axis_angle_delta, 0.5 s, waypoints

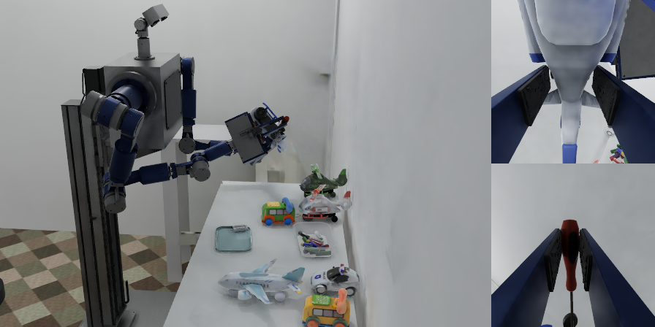R 458 -26 376, 89 20 40, 45 -41 -80, 17. L 426 107 285, 28 -77 58, -69 -58 -43, 45. Camera 524 -1775 868, -10 93 -34, 99 11 0

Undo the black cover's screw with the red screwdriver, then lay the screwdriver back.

right position: 0.1 0.0 -0.1; rotation: 0.26 -0.77 0.58 8.7; gripper: 0.0
left position: 0.0 -0.4 -0.7; rotation: -0.28 0.77 -0.57 55.3; gripper: 0.0
